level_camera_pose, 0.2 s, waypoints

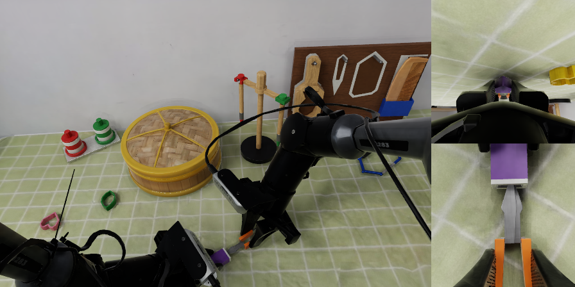R 30 524 287, -38 89 -25, -53 1 85, 22. L -43 523 239, 66 63 41, -53 0 85, 22. Camera 539, -5 70 71, 100 7 0
R508631322462589475447501585022 L489631310566563541447500585022

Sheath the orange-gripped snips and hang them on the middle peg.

R508631322462589476448501585010 L491630311566563541447500585011
